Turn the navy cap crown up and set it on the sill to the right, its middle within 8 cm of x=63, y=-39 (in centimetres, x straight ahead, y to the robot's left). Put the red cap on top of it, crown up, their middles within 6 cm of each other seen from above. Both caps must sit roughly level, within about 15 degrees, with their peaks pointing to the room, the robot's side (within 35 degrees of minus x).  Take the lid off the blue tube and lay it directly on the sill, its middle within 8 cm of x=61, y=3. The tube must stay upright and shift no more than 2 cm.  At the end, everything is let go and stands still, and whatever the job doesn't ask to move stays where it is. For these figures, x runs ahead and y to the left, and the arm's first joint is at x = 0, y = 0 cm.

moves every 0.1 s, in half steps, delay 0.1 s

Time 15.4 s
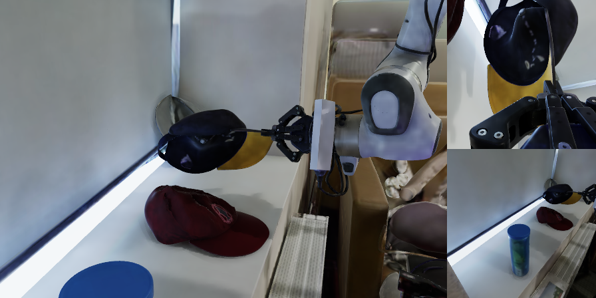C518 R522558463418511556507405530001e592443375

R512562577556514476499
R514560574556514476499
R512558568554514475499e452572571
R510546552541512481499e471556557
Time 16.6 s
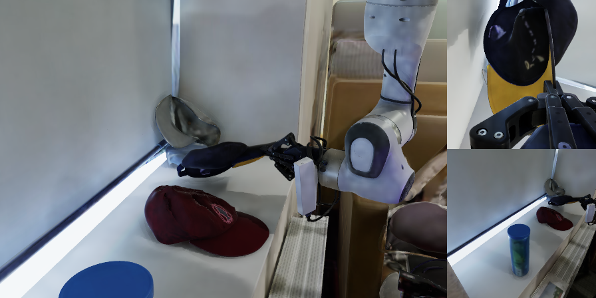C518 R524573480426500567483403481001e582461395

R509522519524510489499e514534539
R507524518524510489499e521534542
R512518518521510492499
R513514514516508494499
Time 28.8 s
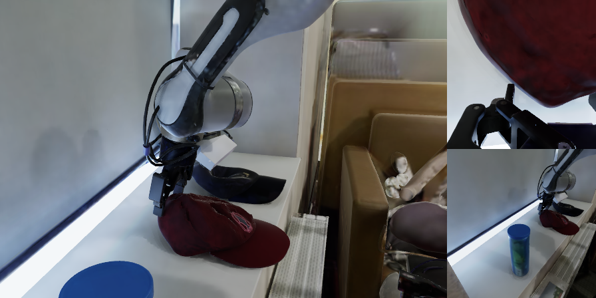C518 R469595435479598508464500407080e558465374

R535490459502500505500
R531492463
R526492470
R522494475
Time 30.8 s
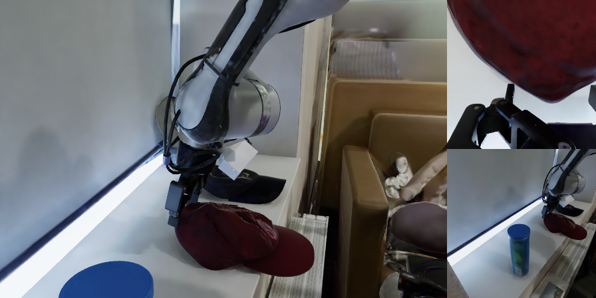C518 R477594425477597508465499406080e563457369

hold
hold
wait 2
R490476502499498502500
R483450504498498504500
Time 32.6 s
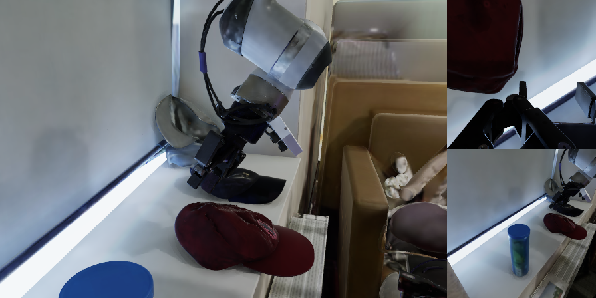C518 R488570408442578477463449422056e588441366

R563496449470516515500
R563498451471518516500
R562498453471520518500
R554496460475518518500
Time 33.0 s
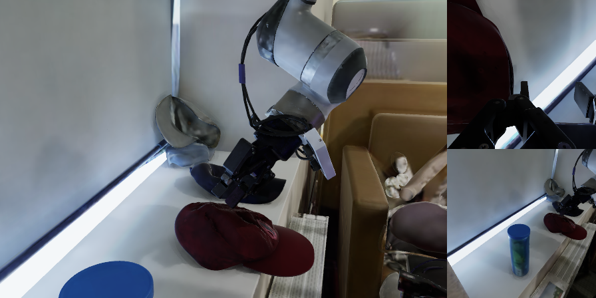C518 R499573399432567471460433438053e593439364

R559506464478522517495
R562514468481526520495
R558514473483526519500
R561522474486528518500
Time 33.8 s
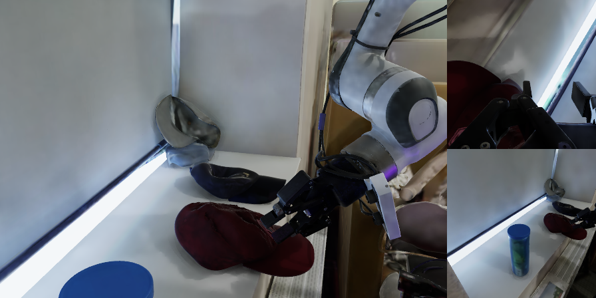C518 R519582389417553483457419460048e597438366

R536540498492524514500
R523532503493516512500
R515528506493514510500
R509524510494512508500
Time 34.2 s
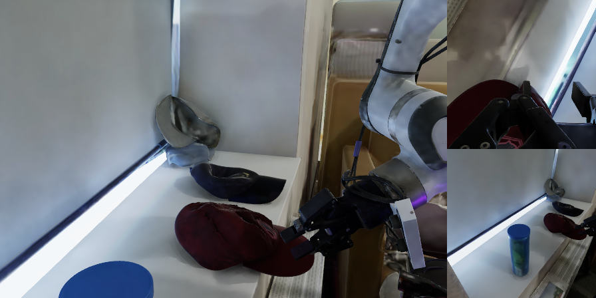C518 R525587387413549490457417466048e596440371

R505522509494512508500
R504520506496510509500
R503518508496510509500
R503518508496510509500
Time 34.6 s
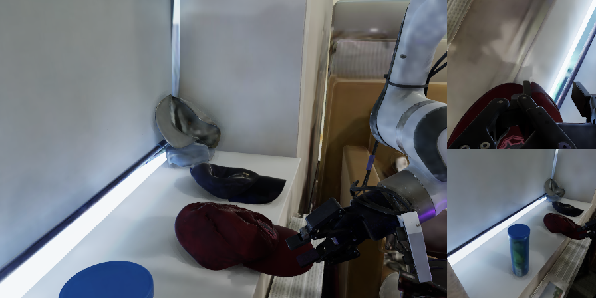C518 R528591387412548494456416468048e594442375

R503516508495510507500
R503516508495508507500
R501510509495506507500
R496506509497506507500
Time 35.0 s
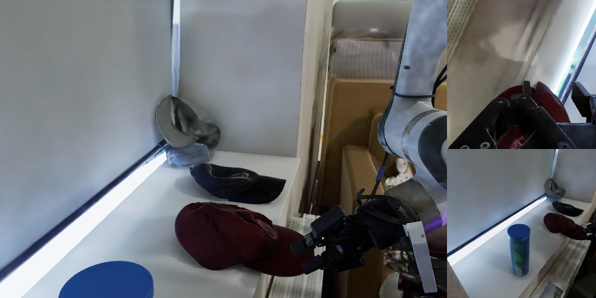C518 R530594387412547497456415471048e593445379

R493502510497504507500
R492500509497504507500
R492498509496502505500
R492498509496502505500
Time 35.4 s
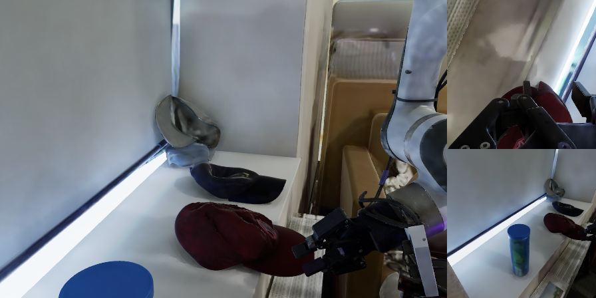C518 R530594387411546498457415471048e593445381

R492498509
R491500505
R491500501
R493502497
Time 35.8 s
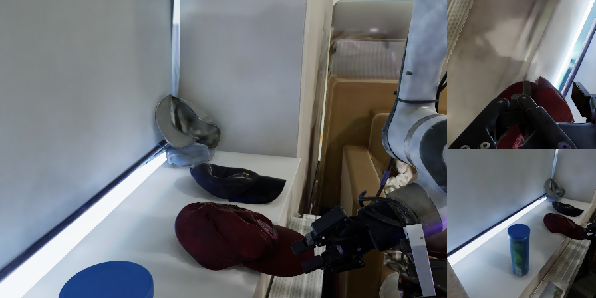C518 R529594389410544499457414472048e593446382

R495500496
R498498495
R502498496
hold
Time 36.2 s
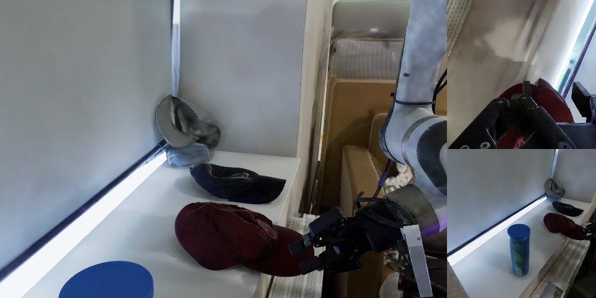C518 R528594388410544498458413473048e593446383

hold
hold
hold
hold
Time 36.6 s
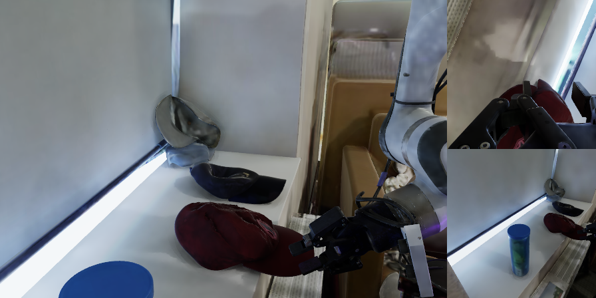C518 R529594388410544498458413473048e593447383

R504520502502506505500
R507542503502510512500
R510562507502516516500
R515582511502518516500
R506582522503516512500
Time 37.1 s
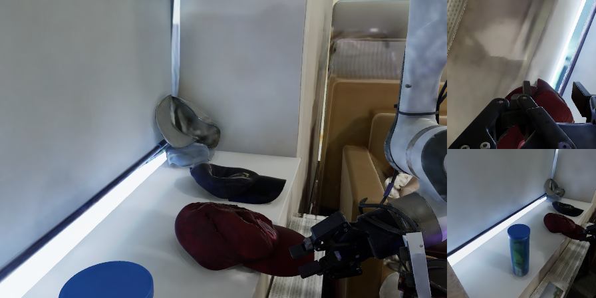C518 R529597388407538501463410476048e591452390

R497574532505514509500
R492554529505508504500
R487538531506506501500
R488538523506502496500
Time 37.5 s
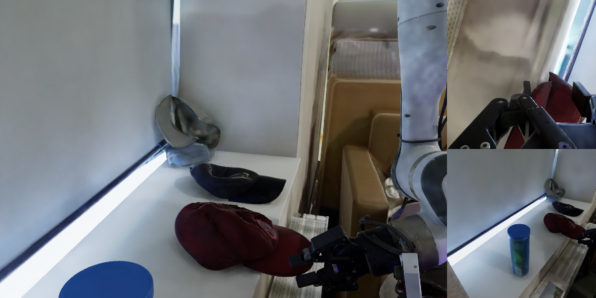C518 R528602391406533505466408479048e590461400

R488530523506502496500
R488522523506502496500
R489518519506502496500
R490518518504502495500
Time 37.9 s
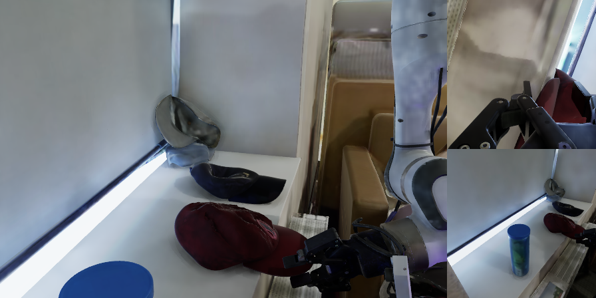C518 R527604395406532506467408478048e589464402

R488518517504502495500
R489518515502502494500
R492518509502502494500
R493518506501502494500
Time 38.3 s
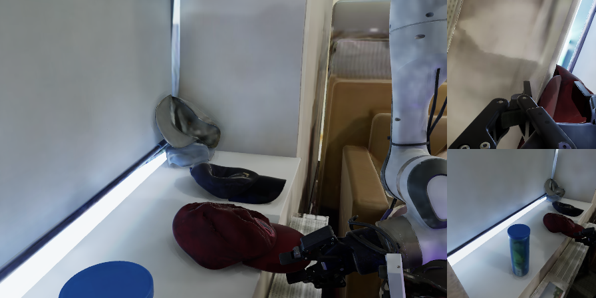C518 R525604397405532506468408477048e589464402

R497518503501502494500
R497518501501502494500
R498518499501502494500
R498518499501502494500
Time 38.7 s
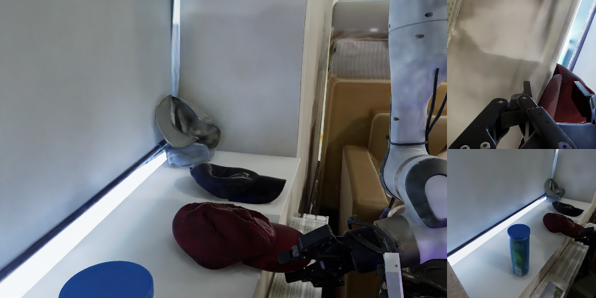C518 R525604398405532506468408477048e589464402

R496516498501502494500
R496512498
R496506498
hold
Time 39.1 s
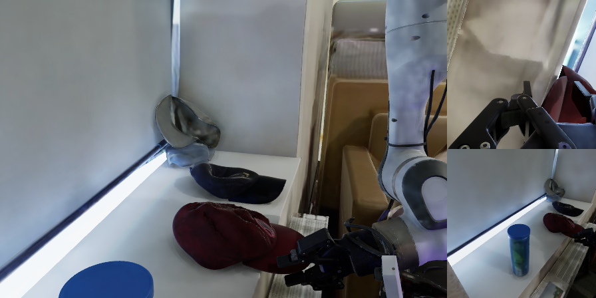C518 R524607397406534507465409477048e587465402

hold
R504500502
R504498502
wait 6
R502486505501500503484
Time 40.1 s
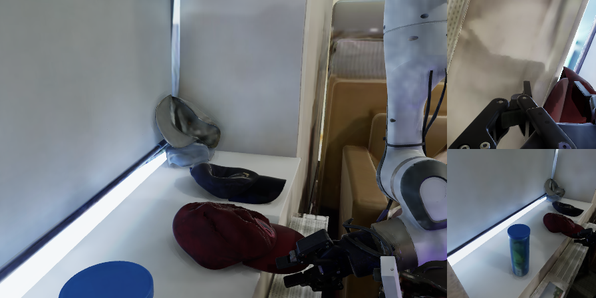C518 R524607397406535507465409477048e587465401

R501474507501500503484
R499454508502500510481
R497436507503500519492
R498420506502500525489
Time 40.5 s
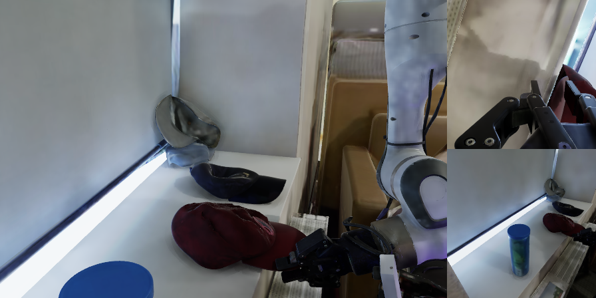C518 R524605398406534508465409477029e588464401

R499412502502498531495
R500410500503498534490
R501410498503498534495
R502422496501498529484
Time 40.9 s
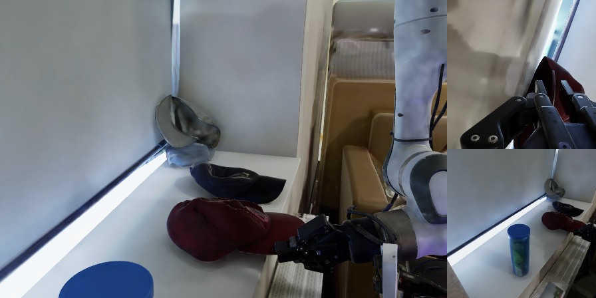C518 R523596400403521509477406476018e591462401

R502434494501496522489
R503448493502496516485
R504456491502496512491
R505454493502498510495
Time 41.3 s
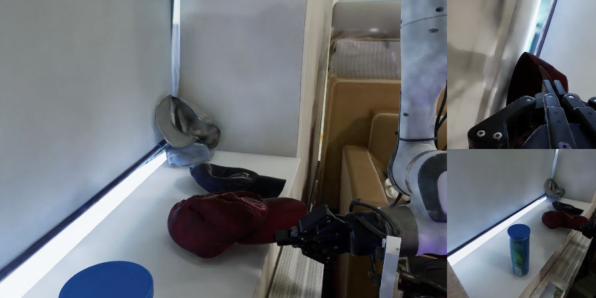C518 R523590401401513509485404475004e593462402

R507446494501498513500
R507412503502502525500
R511382509504504537497
R512398507503502529497
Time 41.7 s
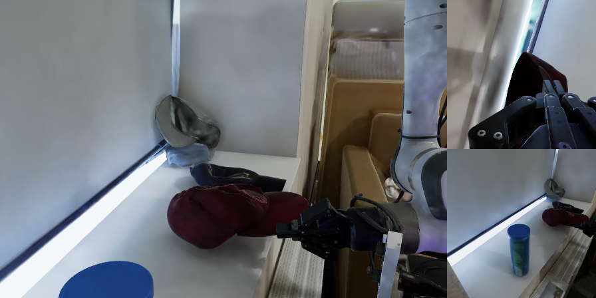C518 R522583402401505511492404474004e595460401

R513428501502500520497
R511452496501498513497
R506464492500496511497
R504468491501496509497
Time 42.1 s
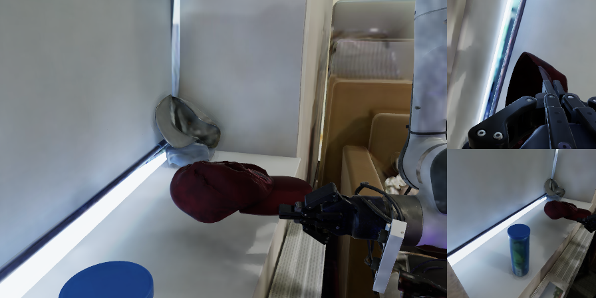C518 R524578403401500513497404473004e597459400

R504470491501496509497
R505476493499498506497
R503482497
R503490499
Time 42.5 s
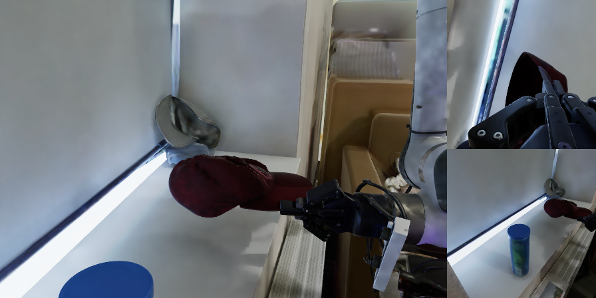C518 R524575402401496512500404473004e598458400

R500494500
hold
hold
hold
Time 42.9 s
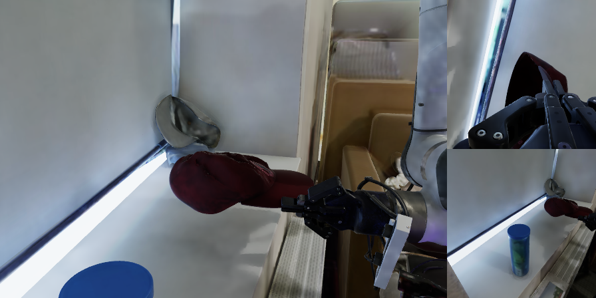C518 R524574402401496512501404473004e598457399

hold
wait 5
R494494530500504500497
R488484558500508500497
R484478578501512498497
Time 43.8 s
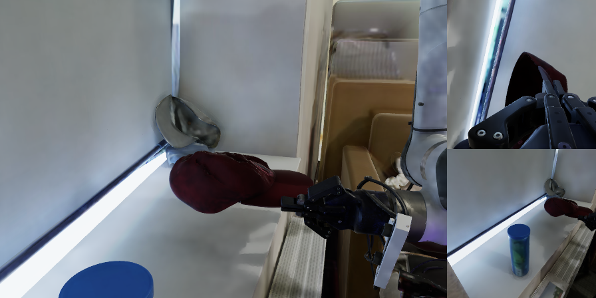C518 R524573404401495512501403474004e599457398

R480476596501516498497
R479478600500518496497
R477482595500518496497
R475488594500520496497
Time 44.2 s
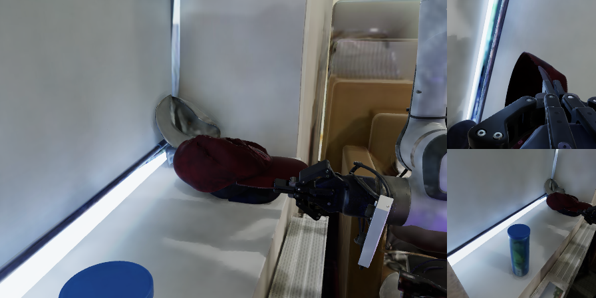C518 R522569416402494519500404473004e599454396

R474494596500522496497
R475500594498522495497
R474506596498522495497
R473508597498520495497
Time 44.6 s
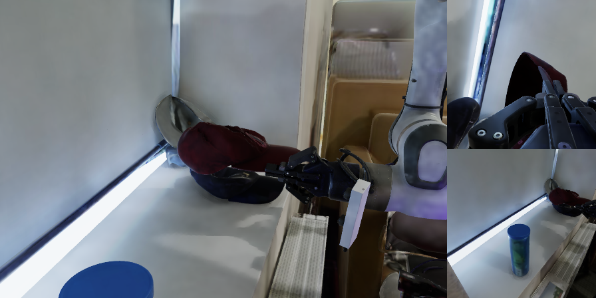C518 R519567431405495530497404473004e599453394

R475512589499518497497
R473520588499514497497
R473528584497510497497
R473538578497508497497
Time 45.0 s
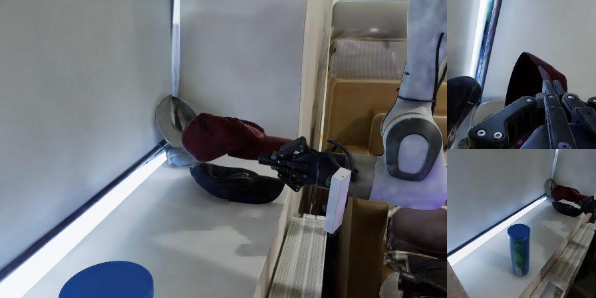C518 R518565444407495537495404473004e599453395

R477538560497506497497
R479540550497506497497
R481542544497506497497
R482540542497504497497
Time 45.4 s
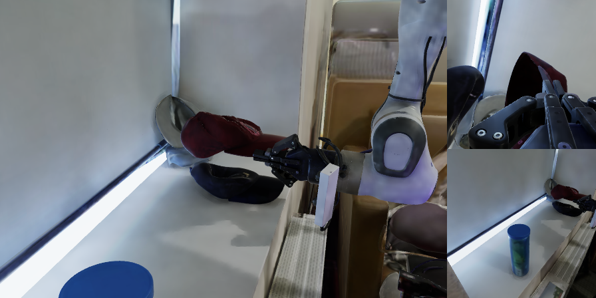C518 R516567451408495538494404473004e598456397

R483538539497504497497
R485536535497504497497e476528520
R487536531e477526518
R487536529
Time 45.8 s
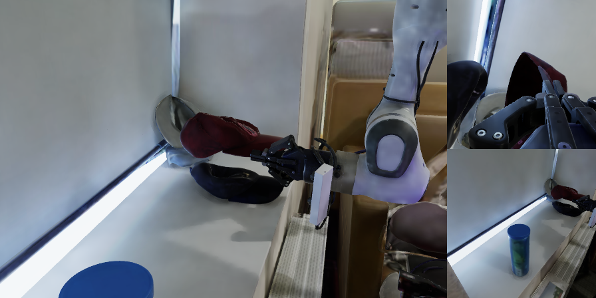C518 R515568455408495538494404473004e597458399

R484534528
R484534526
R485532520
R486532513
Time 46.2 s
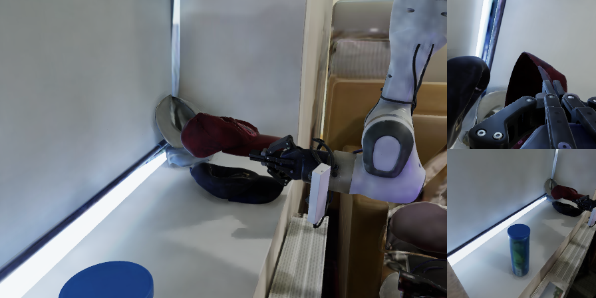C518 R515569458408494538495404473004e596459400

R487530510
R488530508
R489528506
R489528506
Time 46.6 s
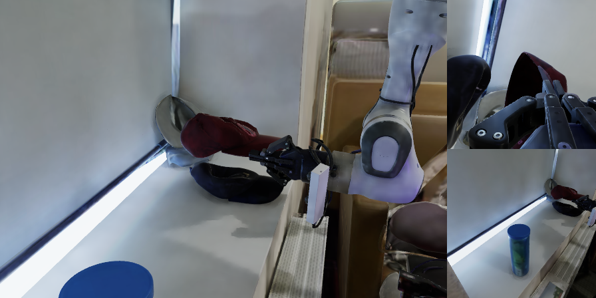C518 R514570458408495539494404473004e596460401

R489524506
R492518503
R497510503
R501504503
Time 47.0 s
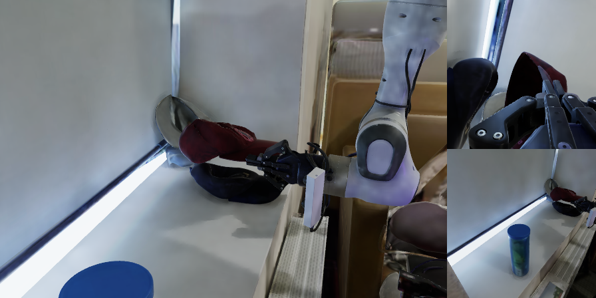C518 R513573459408497539493404475004e594461401

R504498502
R504496502
R503496499
R501496498
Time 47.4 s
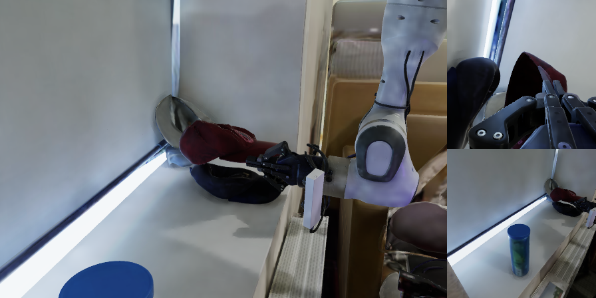C518 R513573459408497539492404475004e594462402

R501496498
R501496498
R501496498
R501496498
R501496498
R500518504
R499536508502498501497
R499540508
R498552510
R499554508503496503497
R497550507503494503497
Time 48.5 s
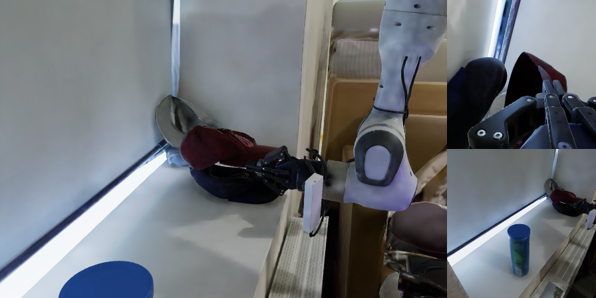C518 R513578461408498540491403476004e593465404

R498536504505494504497
R497530501505494504497
R497526497505494504497
R498526495505494504497
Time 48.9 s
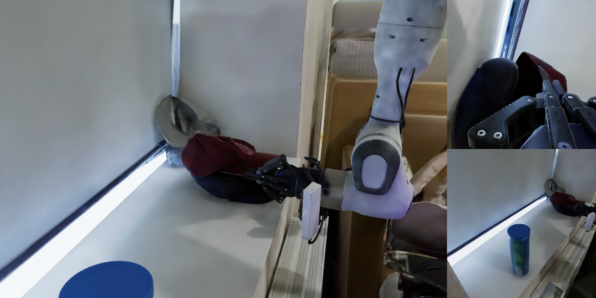C518 R513582462408498540492403476004e592469407

R499524493505494504497
R499526493505494504497
R501526494503494503497
R501526492503494503497
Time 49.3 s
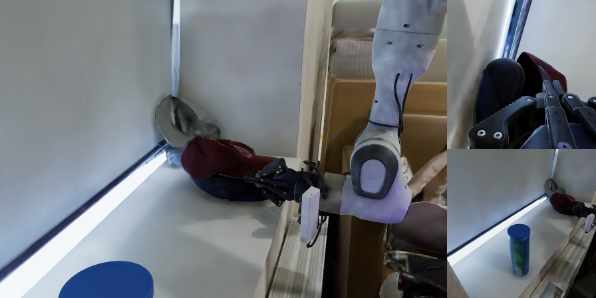C518 R512585462408497540492403475004e592471408

R501520492503494503497
R501516492503494503497
R501512492503494503497
R502510490505494504497
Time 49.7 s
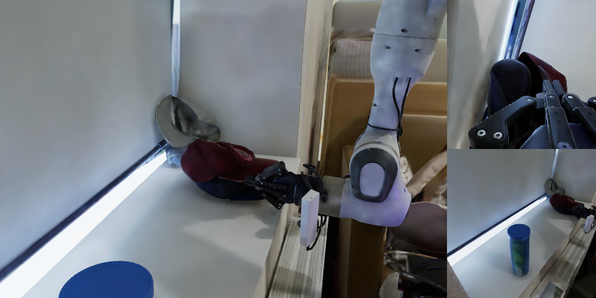C518 R512587462408497540492403476004e592473409

R500508489505494504497
R500508489503494503497
R501508492
R500506496
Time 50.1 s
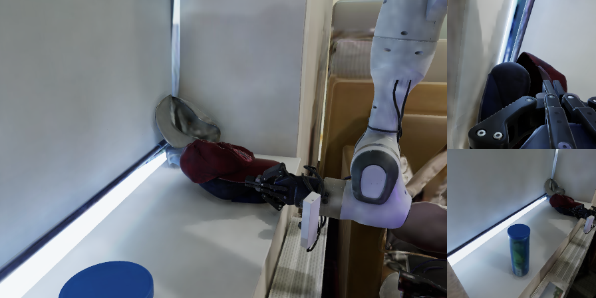C518 R512587461408496539493404475004e592474410

hold
hold
hold
R502496501
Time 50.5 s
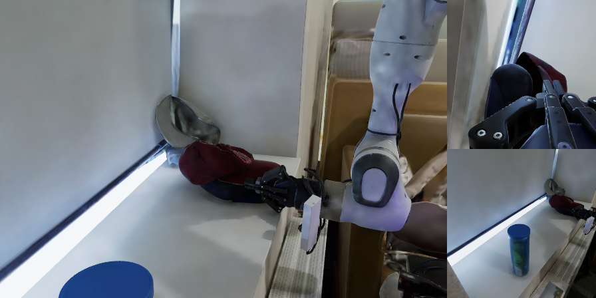C518 R512588461407495537494404474004e591475411

R502496501
R502496501
R502496501
R502496501
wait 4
R498498499500500496514
R498498499499500493500
R499500497498500490509
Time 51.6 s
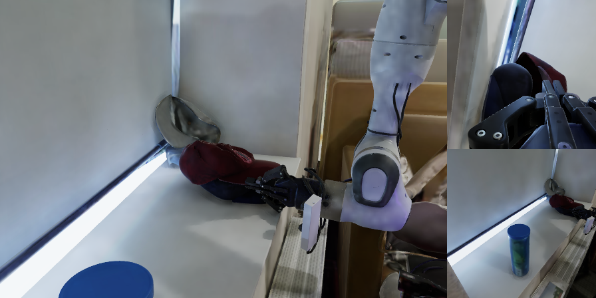C518 R513588462407495538494404474014e592475411

R499504497495500487500
R501508494495500487504
R499508493493500486506
R499508491492500488509
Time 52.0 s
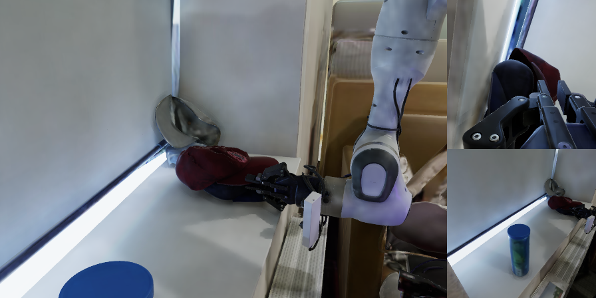C518 R513588462407499538491404474019e592473410

R498508490492500488500
R498510490492500488510
R496510489491500490506
R495510491490500489511
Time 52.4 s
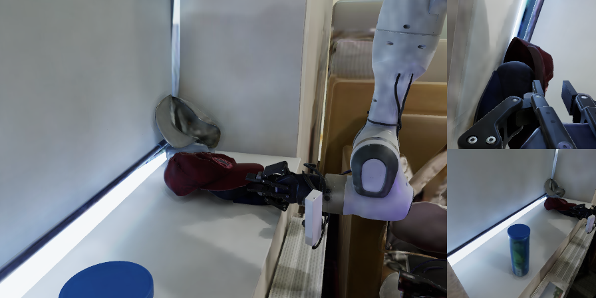C518 R513588462407503537486404474031e592471408

R497510492490502489506
R500510489491502490507
R504508486491502492500
R511510481492502492500
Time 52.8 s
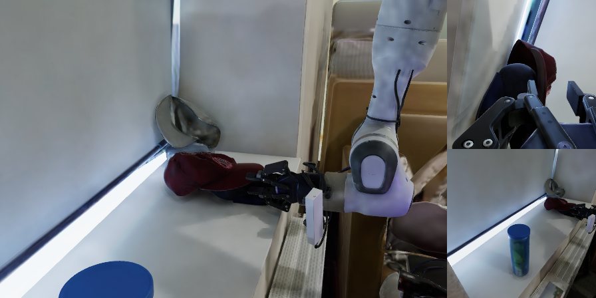C518 R514589461407507537484404476039e592469407

R515512476492502494500
R525510467493502495500
R534508460493502495500
R541496455496502494500
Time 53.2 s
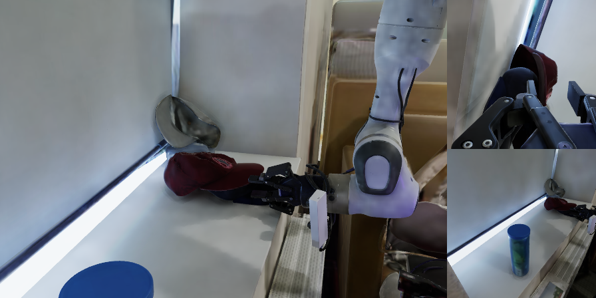C518 R515590458407509537482404478039e592468406

R544484449499502493500
R532448451500500489500
R522416455503500484500
R513388460504498480500
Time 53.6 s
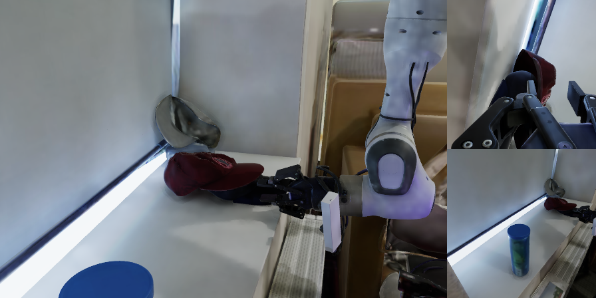C518 R520587451408512537479405479039e594461401

R507374459505498474500
R500366454503498473505
R499364452500500474505
R502400460499502482500
